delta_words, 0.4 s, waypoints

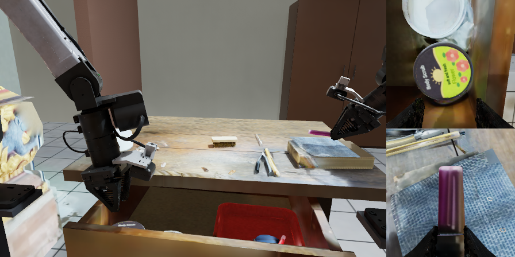R 358 210 659, -61 75 28, 43 1 90, 22. L -155 308 507, 19 98 -4, -16 -1 -99, 46. Camera 287, 0 29 96, 100 0 0

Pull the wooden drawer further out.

R right 1 down 8 tipaway 0 close 11 L right 3 down 19 away 2 tipaway 0 open 1
